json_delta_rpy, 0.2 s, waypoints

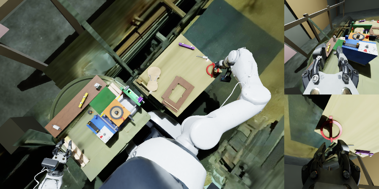R 26 -769 100, 1 -6 -100, 81 58 -3, 34. L 419 271 300, 49 -87 -9, -87 -47 -16, 31. Camera 231 -151 1132, 7 -8 -99, -73 -68 0

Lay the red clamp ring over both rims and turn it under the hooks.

{"right": {"position": {"x": -1.1, "y": -0.9, "z": -20.4}, "rotation": {"roll": 0.2, "pitch": 0.8, "yaw": 0.7}}, "left": {"position": {"x": 0.2, "y": 0.2, "z": 0.2}, "rotation": {"roll": 0.0, "pitch": 0.0, "yaw": 0.1}}}
